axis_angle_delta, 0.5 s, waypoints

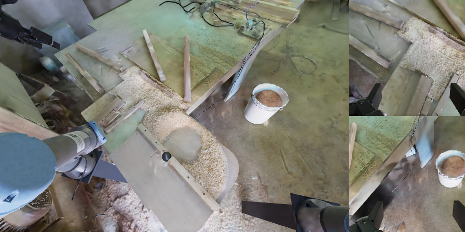R 444 -510 429, 59 27 -76, 12 -96 -25, 87. L 373 589 426, 48 -1 -88, 1 -100 2, 87. Camera -21 -56 716, 47 21 -86, 22 -97 -11

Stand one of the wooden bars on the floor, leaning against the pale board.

right position: 4.7 12.1 3.0; rotation: 0.69 -0.52 0.51 32.9
